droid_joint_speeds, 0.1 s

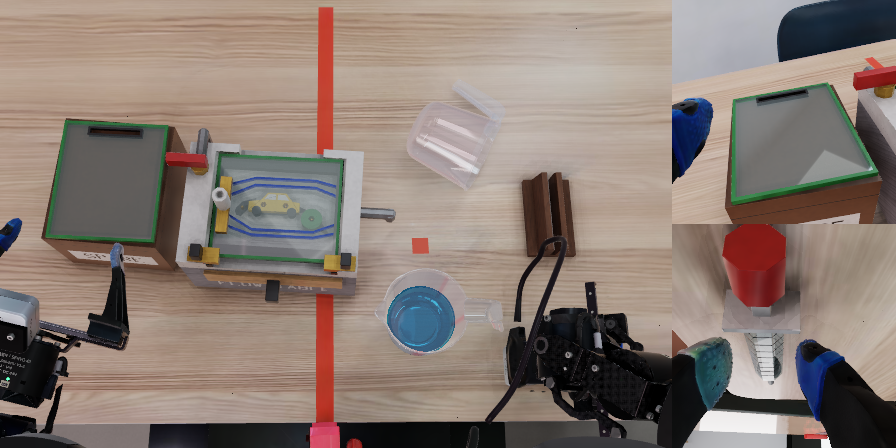R joints 16 56 -72 87 8 30 -65, 138 -328 20, -1 -50 -86, 100 -1 -1, 31. L joints 36 -22 -16 94 -10 -22 -33, 246 239 200, 97 -24 -1, -24 -96 -11, 91. Camera 44 -13 896, 29 0 -96, -1 -100 0

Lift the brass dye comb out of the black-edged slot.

[0.02, 0.17, 0.10, 0.56, 0.29, 0.05, -0.48, 0.66, 0.00, 0.00, 0.00, 0.00, 0.00, 0.00, 0.00, 0.05]
